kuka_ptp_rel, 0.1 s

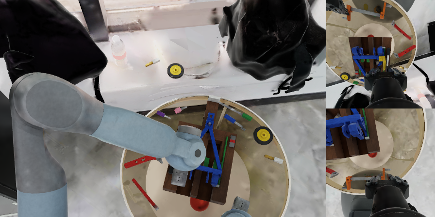R joints -150 -43 94 132 158 0 72, 246 -133 94, 0 -1 -100, -2 -100 1, 25. L joints -67 -72 106 -113 -7 5 49, 430 69 188, 26 5 -96, -16 99 1, 21. Camera 129 17 1232, 37 15 -92, 39 -92 0

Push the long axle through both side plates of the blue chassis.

R: PTP_REL {A1 -0.31, A2 -0.19, A3 -0.19, A4 -0.25, A5 -0.34, A6 0.11, A7 -0.21}
L: GRIP(21.0)
